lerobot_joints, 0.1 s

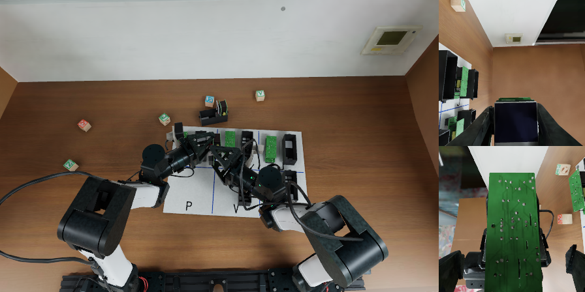R joints 28 93 23 70 -24 90, 324 -1 179, 61 79 -1, -2 0 -100, 93. L joints -19 106 36 69 39 -88, 381 9 180, 53 -85 -1, 0 -1 100, 35. Camera -6 -3 899, 45 -2 -89, -3 -100 0
{"right_j1.pos": 27.6, "right_j2.pos": 92.9, "right_j3.pos": 22.8, "right_j4.pos": 69.6, "right_j5.pos": -24.2, "right_j6.pos": 90.3, "right_grip.pos": 98, "left_j1.pos": -18.9, "left_j2.pos": 105.9, "left_j3.pos": 36.2, "left_j4.pos": 68.7, "left_j5.pos": 39.3, "left_j6.pos": -88.1, "left_grip.pos": 36}

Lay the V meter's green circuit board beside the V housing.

{"right_j1.pos": 27.5, "right_j2.pos": 93.7, "right_j3.pos": 24.7, "right_j4.pos": 68.7, "right_j5.pos": -25.0, "right_j6.pos": 90.0, "right_grip.pos": 98, "left_j1.pos": -19.0, "left_j2.pos": 105.8, "left_j3.pos": 36.7, "left_j4.pos": 68.7, "left_j5.pos": 40.2, "left_j6.pos": -88.7, "left_grip.pos": 21}
